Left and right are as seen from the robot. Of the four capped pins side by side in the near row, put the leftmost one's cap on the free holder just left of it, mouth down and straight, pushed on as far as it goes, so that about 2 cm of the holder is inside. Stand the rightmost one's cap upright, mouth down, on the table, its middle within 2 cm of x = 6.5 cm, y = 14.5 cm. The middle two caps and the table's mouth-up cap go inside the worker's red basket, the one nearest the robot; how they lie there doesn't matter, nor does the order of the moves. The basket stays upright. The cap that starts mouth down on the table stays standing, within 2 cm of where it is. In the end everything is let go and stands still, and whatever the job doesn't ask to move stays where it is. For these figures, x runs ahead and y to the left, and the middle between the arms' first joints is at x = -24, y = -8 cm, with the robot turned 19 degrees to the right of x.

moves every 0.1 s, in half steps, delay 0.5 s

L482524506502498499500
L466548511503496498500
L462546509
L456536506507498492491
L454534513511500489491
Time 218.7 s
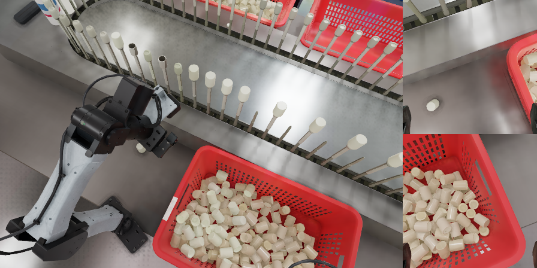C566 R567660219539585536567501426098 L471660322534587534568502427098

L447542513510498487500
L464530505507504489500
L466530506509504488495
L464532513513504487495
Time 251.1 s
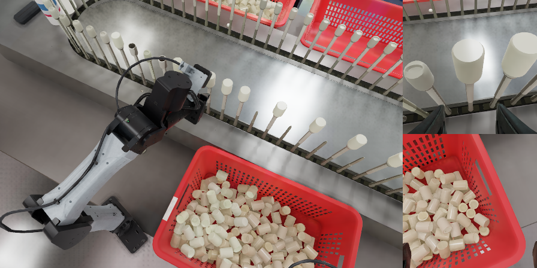C566 R567660219539585536567501426098 L497649345546557568582503442042

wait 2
L507496515
L515494526
L526492543
L530494552
L530494548
L525496539
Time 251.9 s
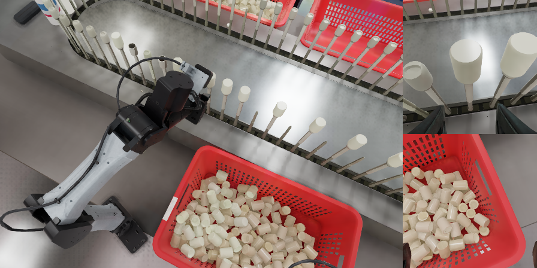C566 R567660219539585536567501426098 L498649345546557568582503442042

L517496525
L511496517
L507496509502502496473
L506494505503502498473
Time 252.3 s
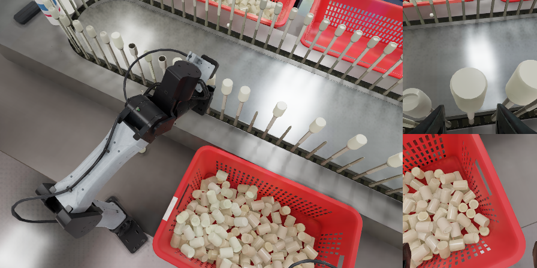C566 R567660219539585536567501426098 L502648353544557569583503444042

L504498502502502499486
L503500500502502499489
L503500500502502499489
L501500502500502500489
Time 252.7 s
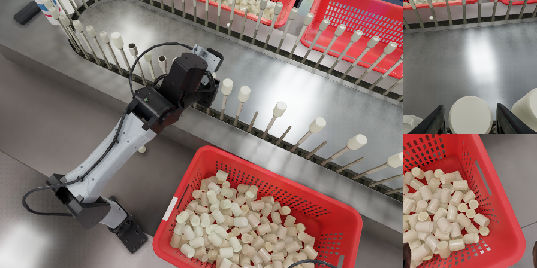C566 R567660219539585536567501426098 L504648356545556569583503444029

L500478500503500498490
L500456500506500498490
L493434488508502497490
L489428476508506497490
L480464455503510500490
L477498437498516507490
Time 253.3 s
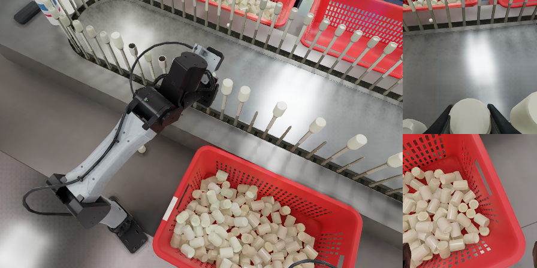C566 R567660219539585536567501426098 L504648356545556569583502444027

L469522418493520511490
L476524430493518511490
L490532429495518509490
L503546422494518512490
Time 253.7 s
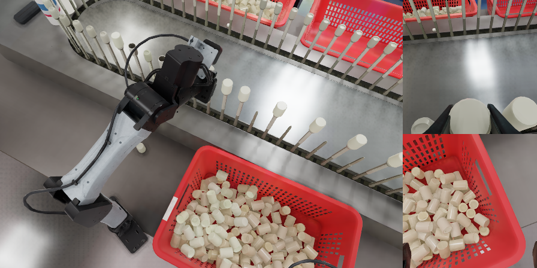C566 R567660219539585536567501426098 L503638354547553571583502444027

L509560410493520513490
L504542434496514511490
L509540440497512510490
L517550437497512510490
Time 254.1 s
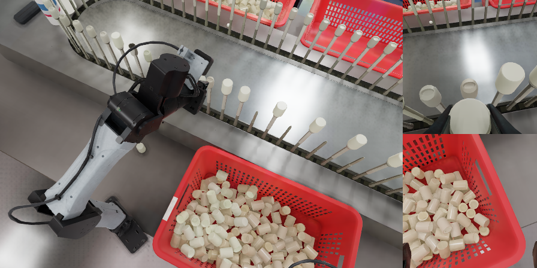C566 R567660219539585536567501426098 L497639344549556567579503439027

L522562427496514511490
L512544450498506507490
L510542451498504504490
L513548445499506506490
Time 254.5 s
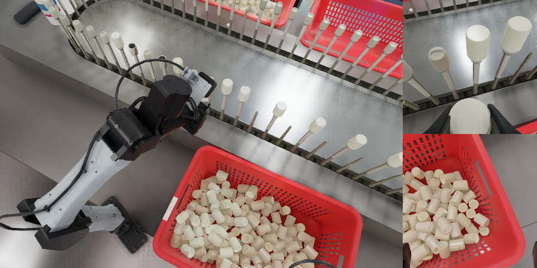C566 R567660219539585536567501426098 L500644333553560560573504432027

L516560432496508508490
L508546451498504507490
L509546453498504507490
L511550446498504507490
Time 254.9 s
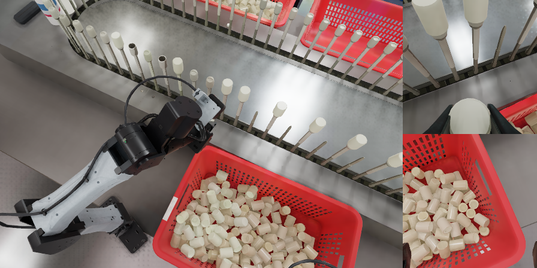C566 R567660219539585536567501426098 L504652323555563554567506426027

L514560433496508508490
L508548451498504507490
L507546454498504507490
L511550449499504506490
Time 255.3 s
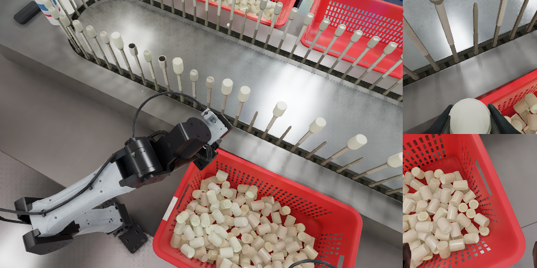C566 R567660219539585536567501426098 L508659314556566549561506421027

L514562436496508508490
L506552452498504507490
L507550454498504507490
L511556449498504507490
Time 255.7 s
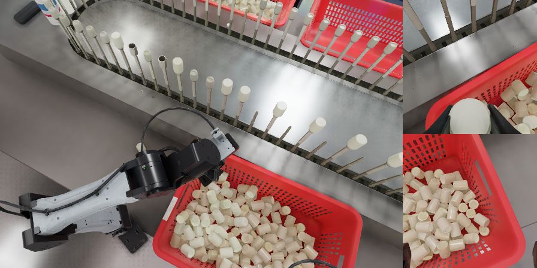C566 R567660219539585536567501426098 L511665304557570544556507417027

L513568439497508510490
L509560455497504510490
L507570459497506512490
L509576455496508511490
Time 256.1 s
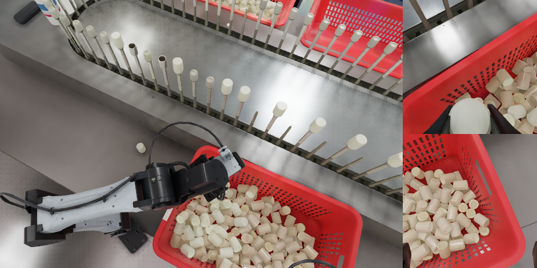C566 R567660219539585536567501426098 L515672295558572539550506414027

L508588445495512514490
L503578455495508514490
L501582462495510514490
L501590462494512512490
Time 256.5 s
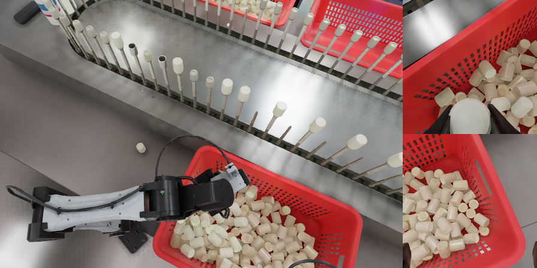C566 R567660219539585536567501426098 L518678286559574533545505411027

L499604456494516515490
L493588462494514515490
L490588467495514514490
L491594472494516512490
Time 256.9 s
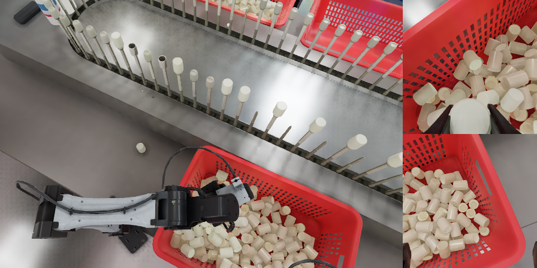C566 R567660219539585536567501426098 L521687280558576529539505408027

L486606473495518516490
L482604476496518518490
L482590481497516515490
L482564483497512512516
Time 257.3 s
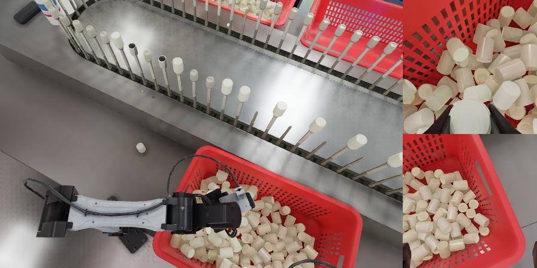C566 R567660219539585536567501426098 L523698276558578524535503406027

L480546488499510511516
L478536492500506510512
L482530493502506509500
L482528493501504507500
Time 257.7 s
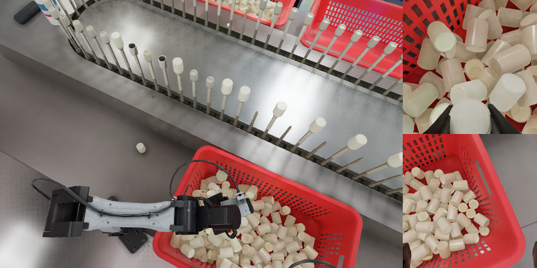C566 R567660219539585536567501426098 L523710273556581518529502404027

L482528493501504507500
L491490495501504504500
L498452494501504502500
L504410502
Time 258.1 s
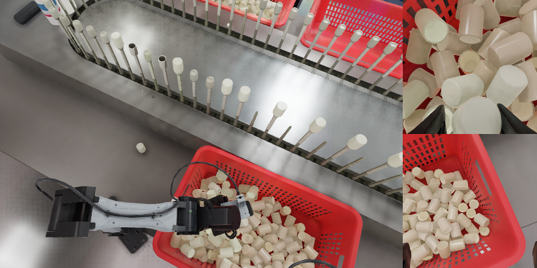C566 R567660219539585536567501426098 L523713272555582517527501404042

L515372509501502489500
L508364527501502489500
L502368542501502489500
L501398540501504492500
L500424530501506494500
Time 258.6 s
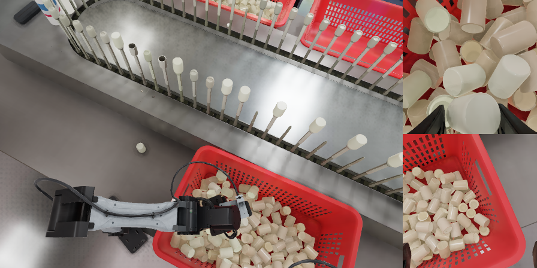C566 R567660219539585536567501426098 L521709272551585516526503404042

L499452516500508497500
L501470507500508497500
L498486501502506499500
L499494498
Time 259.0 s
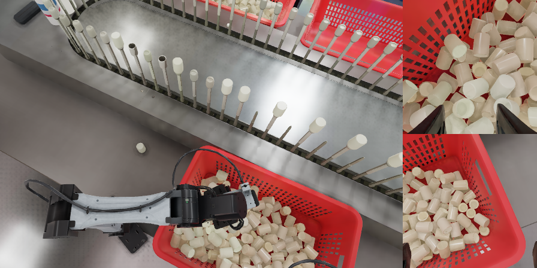C566 R567660219539585536567501426098 L522690279553583518529502404042

L499494498
L499494498
L499494498
L499494498
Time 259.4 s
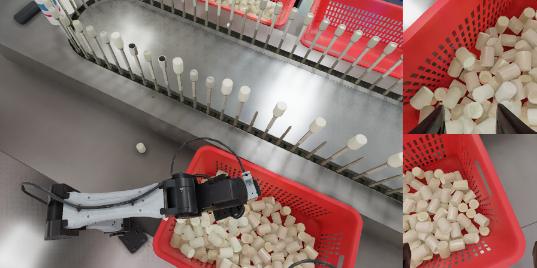C566 R567660219539585536567501426098 L523684281554582517527502404042

L499496498
hold
hold
hold
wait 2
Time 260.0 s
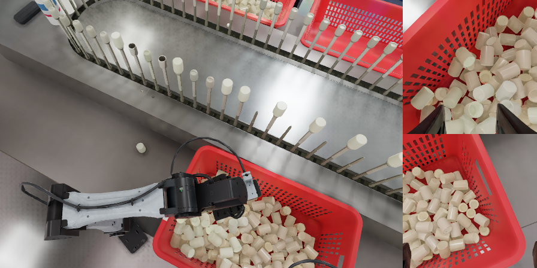C566 R567660219539585536567501426098 L522684281554582517526502404042

L486498521502492499500
L473498544505484496500
L463486564508476491500
L460480572511472489500
L464486568511472491500
L464490571511470494500
L462490575511468494500
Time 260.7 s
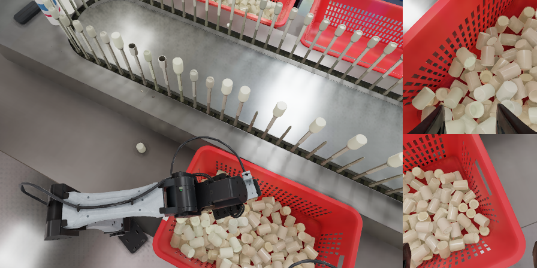C566 R567660219539585536567501426098 L522683284555582518529502404042

L462490572511468494500
L459472585513464487500
L458454596515460483500
L452444608515456481500
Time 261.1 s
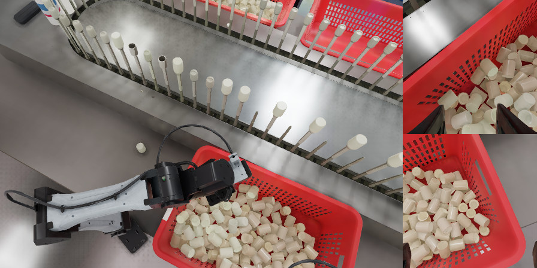C566 R567660219539585536567501426098 L517676294559576528540503408042

L452438608516456478500
L463434599516458478500
L471436590515460481500
L480450572512466483500
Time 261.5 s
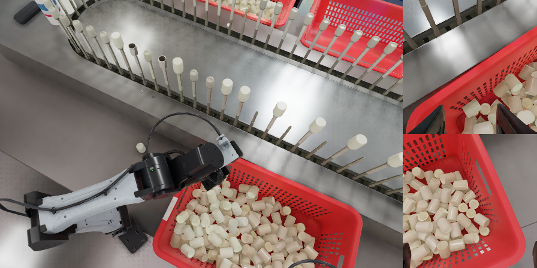C566 R567660219539585536567501426098 L512669307559569542555504416042

L493456576504476492500
L506460584497486500500
L515464572497492502500
L521476547
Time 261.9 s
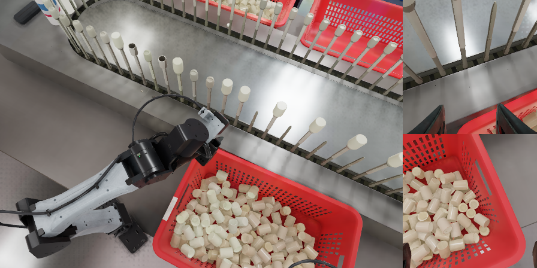C566 R567660219539585536567501426098 L506659323556558559570504429042

L517488522
L512494516
L507504509
L506508508
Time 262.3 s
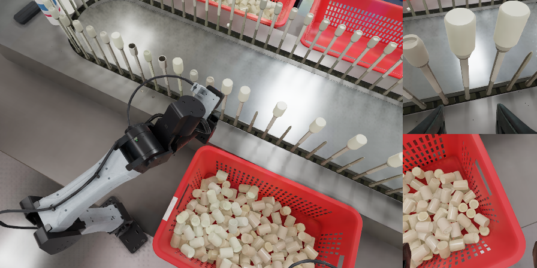C566 R567660219539585536567501426098 L505650337551555566578503438042

L505512506
L505512506
L505510506
L505512506
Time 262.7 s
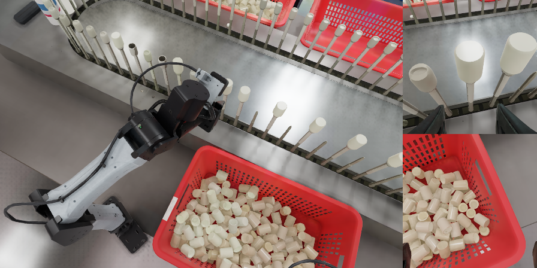C566 R567660219539585536567501426098 L507647339552555566578502437042

L505512506
L505512506
L505512506
L505512506
L504510505
L502504503
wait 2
L509498511
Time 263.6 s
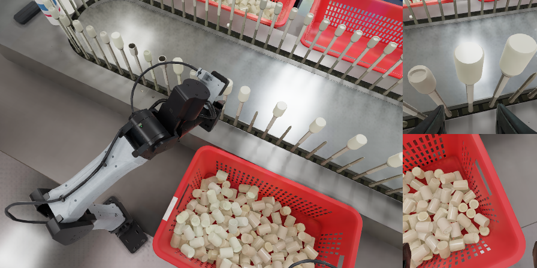C566 R567660219539585536567501426098 L508648339551556565578503437042

L518496524
L528498536
L533502543
L531504540
L527502532
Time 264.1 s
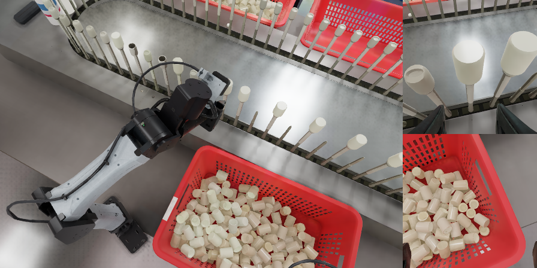C566 R567660219539585536567501426098 L508648340551556565578503437042

L519500521
L511498511
L505498506498502501473
L502498503498502501473
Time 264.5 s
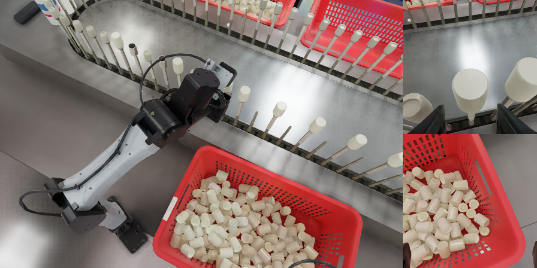C566 R567660219539585536567501426098 L513648347551556566578503437042

L501498502499500498486
L501502502500500500490
L501502502500500500490
L500502500500500500490
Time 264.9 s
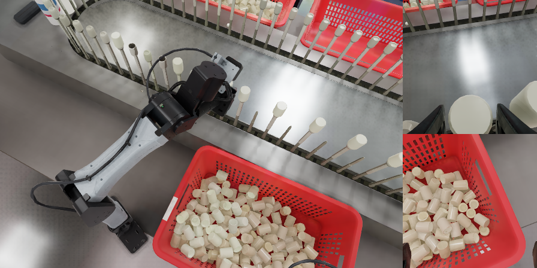C566 R567660219539585536567501426098 L516648350551556565578503437030

L500478500503500498490
L501456502505500496490
L497436492508502494490
L495432484508504494490
L481466462501508502490
L472496441496512505490
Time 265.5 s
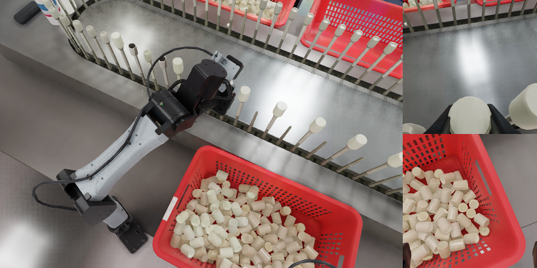C566 R567660219539585536567501426098 L516648350551557565577503437027

L464518424493514511490
L470510435495512506490
L485518431496512505490
L496540422495514509490
